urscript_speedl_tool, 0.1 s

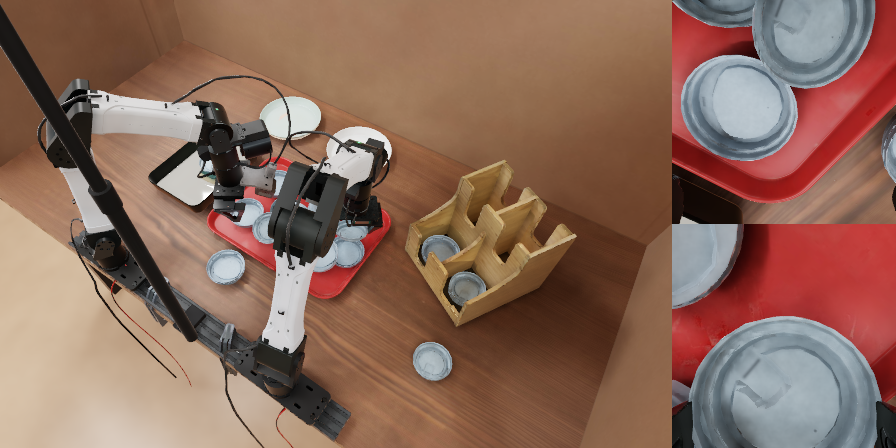R 33 902 629, -7 100 0, 100 7 3, 80. L -235 855 675, 0 100 1, 1 1 -100, 95. Camera 965, 0 81 58, 100 0 0

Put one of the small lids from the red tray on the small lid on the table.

speedl(in_tool([-0.251, 0.163, -0.037, -0.41, 0.18, 1.22]), a=5) # right
rq_move(50) # right
speedl(in_tool([0.007, -0.048, 0.033, -0.04, 0.00, 0.02]), a=5) # left
rq_move(0) # left
